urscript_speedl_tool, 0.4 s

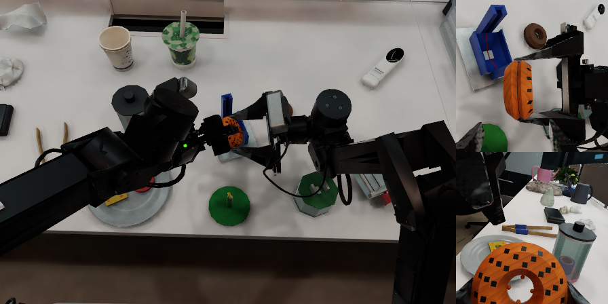R 22 596 356, -100 0 -7, -7 -13 99, 64. L -18 548 317, 47 68 56, 83 -56 -1, 49. Camera 737, 2 88 47, 100 -2 0

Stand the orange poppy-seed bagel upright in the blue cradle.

speedl(in_tool([0.000, 0.000, 0.000, 0.00, 0.00, -0.01]), a=5) # right
rq_move(83) # right
speedl(in_tool([0.000, -0.001, 0.038, 0.00, 0.00, 0.00]), a=5) # left
rq_move(114) # left
